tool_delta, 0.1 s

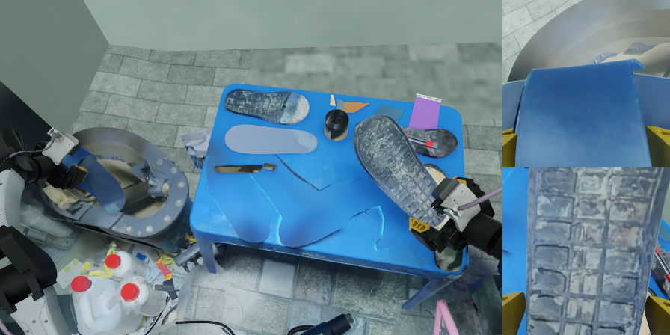R 295 702 229, -49 56 67, 69 -22 69, 82. L -555 872 429, 17 83 54, 78 22 -59, 74. Camera 1030, -7 91 41, 100 7 0

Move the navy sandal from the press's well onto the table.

R506500474501514494494 L532502415497512531493
